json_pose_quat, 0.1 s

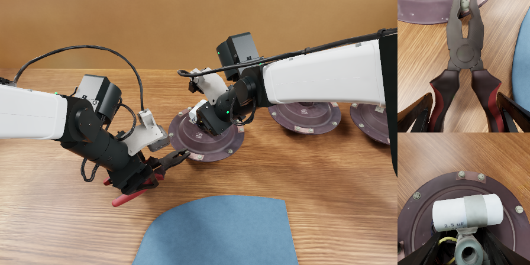R 442 -1 88, 42 45 -79, 75 -66 2, 38. L 316 123 53, 20 -43 -88, -85 -53 7, 69. Camera 1 -1 531, 67 3 -74, 3 -100 -1
{"right": {"position": [0.442, -0.001, 0.088], "rotation": [0.124, -0.861, -0.390, -0.302], "gripper": 0.038}, "left": {"position": [0.316, 0.123, 0.053], "rotation": [0.145, 0.853, -0.462, 0.196], "gripper": 0.069}}

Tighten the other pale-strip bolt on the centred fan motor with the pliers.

{"right": {"rotation": [0.124, -0.861, -0.391, -0.302], "gripper": 0.031}, "left": {"position": [0.342, 0.125, 0.060], "rotation": [0.167, 0.774, -0.572, 0.215], "gripper": 0.062}}
